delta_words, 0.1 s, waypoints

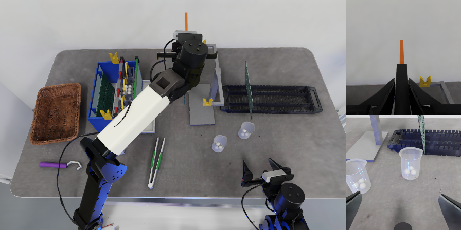R 286 767 220, -14 36 92, 99 7 12, 92. L 33 489 522, 2 25 97, 100 2 -2, 14. Camera 870, -2 88 48, 100 2 0

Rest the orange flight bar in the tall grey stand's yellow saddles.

L right 20 down 16 near 1 tipnear 1 ccw 2 tipright 1 close 14
